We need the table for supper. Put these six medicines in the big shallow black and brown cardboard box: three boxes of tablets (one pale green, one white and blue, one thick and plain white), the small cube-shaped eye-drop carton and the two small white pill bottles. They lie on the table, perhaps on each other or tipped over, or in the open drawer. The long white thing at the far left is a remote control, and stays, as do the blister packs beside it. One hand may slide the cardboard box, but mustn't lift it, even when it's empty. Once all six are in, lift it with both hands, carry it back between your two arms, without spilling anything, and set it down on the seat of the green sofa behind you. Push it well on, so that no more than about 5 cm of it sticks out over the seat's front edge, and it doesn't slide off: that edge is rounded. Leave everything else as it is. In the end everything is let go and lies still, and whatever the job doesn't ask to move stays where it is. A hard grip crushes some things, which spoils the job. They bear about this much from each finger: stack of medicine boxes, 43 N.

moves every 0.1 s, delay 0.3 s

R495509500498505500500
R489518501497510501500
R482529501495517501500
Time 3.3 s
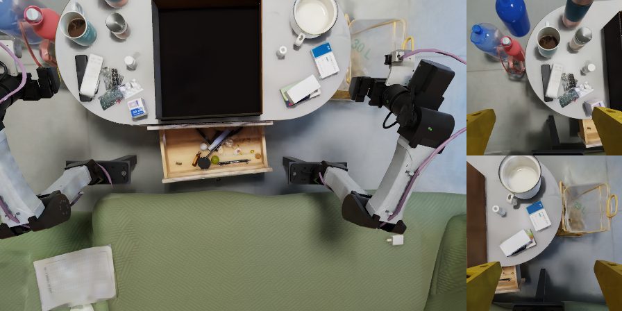C596 R607702281498589546600502500095 L396699284500587549600501498095

R480533501495523501500
R488521502498521500500
R491521504499524500494
R489524505499526500494
R489522504498521500500
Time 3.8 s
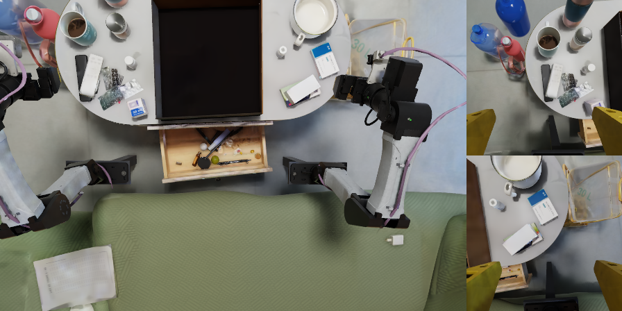C596 R600712281501593538599503490095 L396699284500587549600501498095

R488526504497522500500
R488529505497525500500
R489526503497520500500
R487529503496522501500
R486530503497525502500
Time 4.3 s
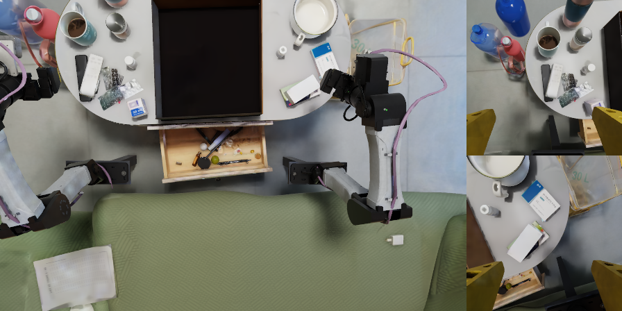C596 R594721282509594532594503466089 L396699284500587549600501498095

R488525502498520501500
R487529501497522502493
R486530502497523502493
R488526501497520501500
R488527500496519501500
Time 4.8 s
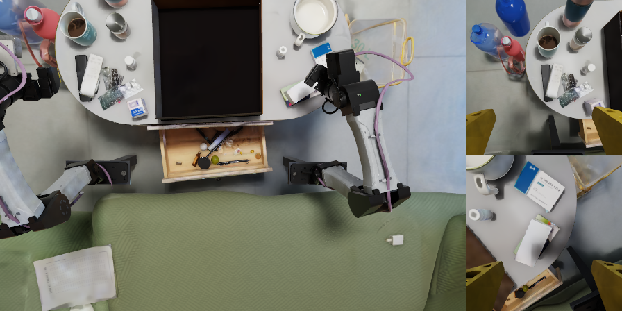C596 R588733284512597523584503445088 L396699284500587549600501498095

R489523500497518501500
R489523499497516501500
R490522498497514501500
R494515497498510501500
R494512497498509501500
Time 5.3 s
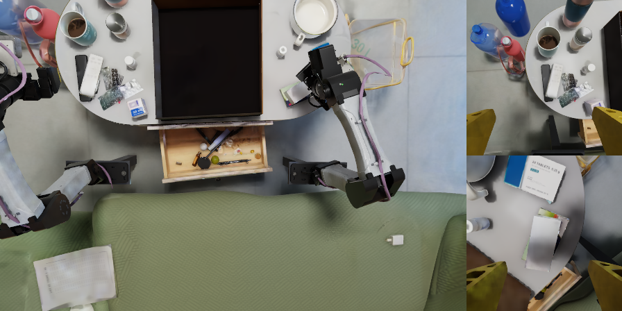C596 R583742285513598516569503428083 L396699284500587549600501498095

R494512496497507500500
R493513495496507500500
R494514495496506500500
R495513494496506501500
R495513494496506501500
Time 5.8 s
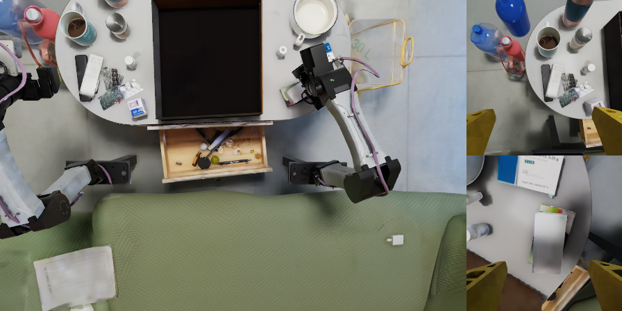C596 R580747286513598514560503420083 L396699284500587549600501498095

R495512494496505500500
R497509494496503500500
R498507493496502499500
R500505493497501499500
R500505493497501499500
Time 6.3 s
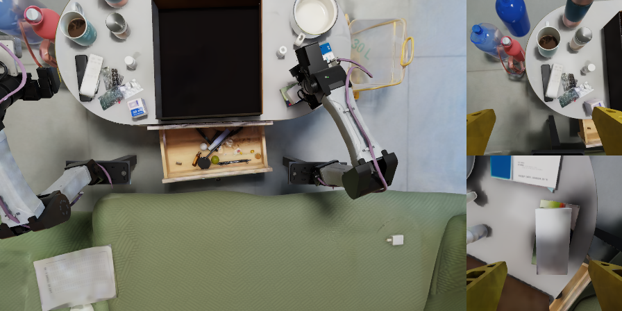C596 R579750287512598512555503416083 L396699284500587549600501498095

R500505493497500499500
R500504494497500499500
R500503496
R501502497
R501501497
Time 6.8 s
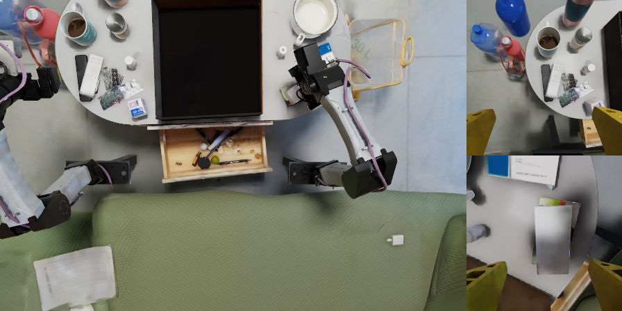C596 R578751286512599512554503416083 L396699284500587549600501498095

R501501497
R501500497
R501500498
hold
hold
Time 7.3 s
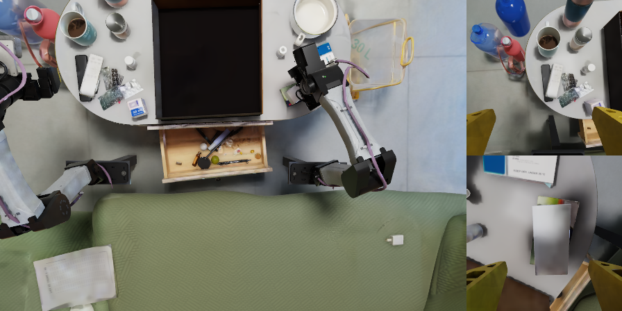C596 R578751286513599510554502416083 L396699284500587549600501498095

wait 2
R502511499
R504520498
R504520500
R502517507503501501500
R501514512505500502500
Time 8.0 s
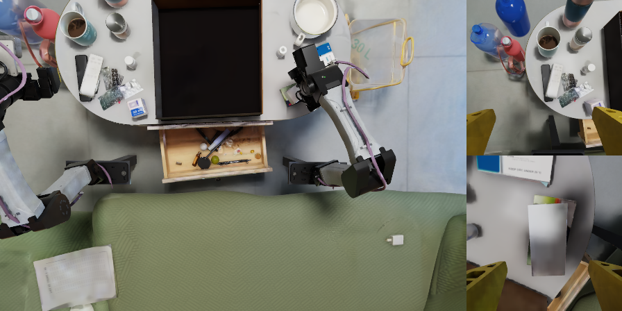C596 R579755283514599507554498416083 L396699284500587549600501498095

R501516511504500501500
R501511510503500501500
R501509511503500501500
R502508511503500501500
R503510509
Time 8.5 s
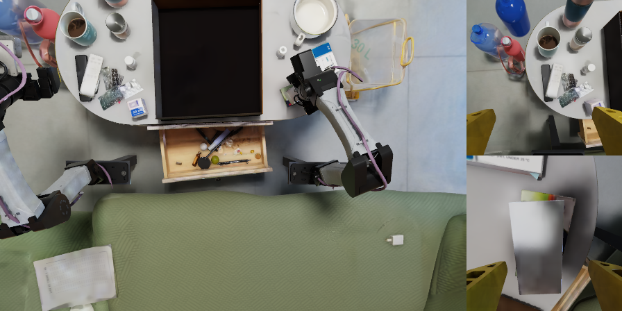C596 R579761282514599507554498416083 L396699284500587549600501498095

R503510508
R502508508
R502507508
R502507508
R502506507502500501495
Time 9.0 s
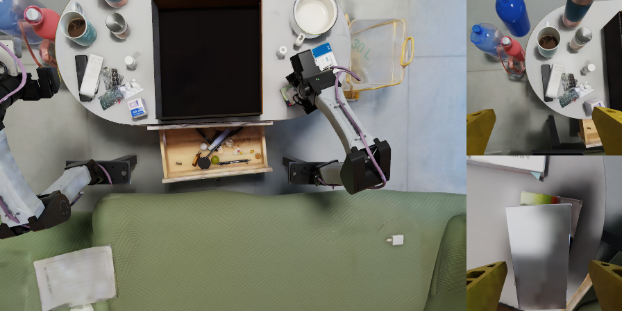C596 R580764283514599507554499416083 L396699284500587549600501498095

R502503507502500501495
R502501507502500501492
R502501507502500500492
R501501506502500500492
R501501506502500500492
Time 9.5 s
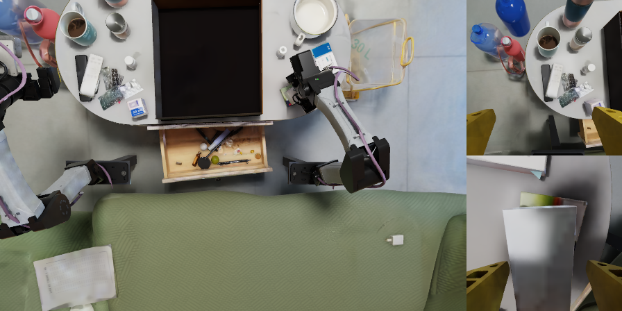C596 R580766284513599508553499415076 L396699284500587549600501498095

R502501505502500500492
R502500504501500500492
R501500502501500500492
R500500501500499500492
R500500500500499500492
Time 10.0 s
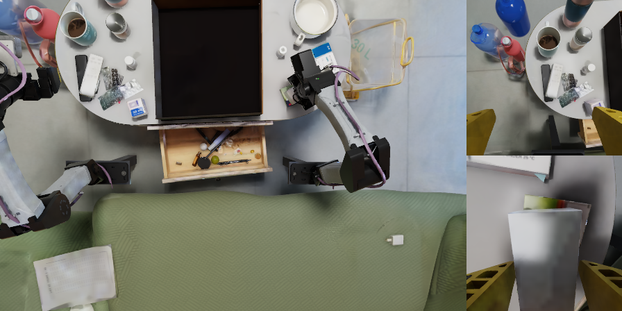C596 R580766285513599509553501415062 L396699284500587549600501498095

R500500500500500500492
R500500500500500500492
R500500500500500500492
R500500499500500500492
R500500499500500500492
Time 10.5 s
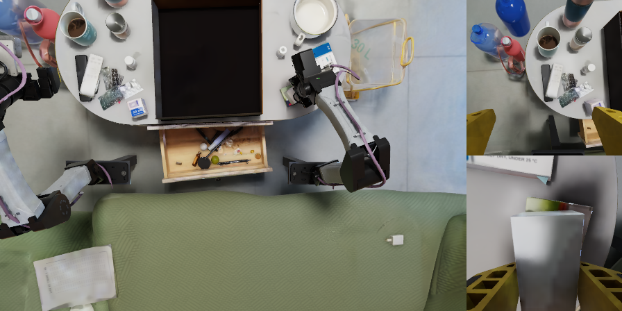C596 R580766285513599509554501416049 L396699284500587549600501498095

R500500499500500500495
R500500499500500500506
hold
hold
hold
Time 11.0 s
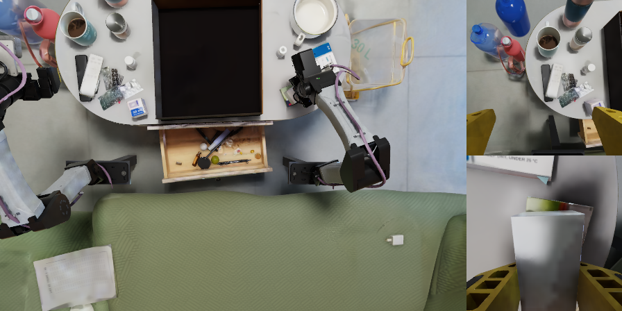C596 R580766286513599510554501416047 L396699284500587549600501498095

hold
R495486500500498500500
R489472500500497500500
R482451501500495500500
R474434502501492500500
R465430500501491500500
R461434494499491499500
R460453490497492498500
R462472489495493497500
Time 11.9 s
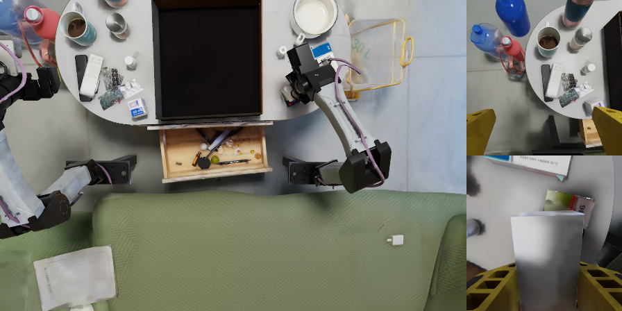C596 R574754288512599512559503419047 L396699284500587549600501498095

R465486490494494496500
R477491492496496497500
R474491496498496498500
R469493497499496499500
R458495500500495499500
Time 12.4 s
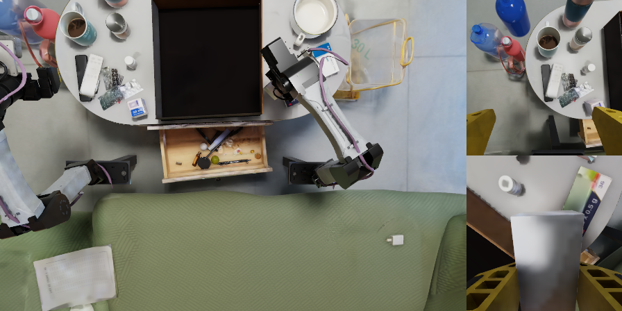C596 R556739288510599513570503429047 L396699284500587549600501498095

R468497499500496499500
R469498499500497499500
R468497499500497499500
R459498501500495499500
R468499498500496499500
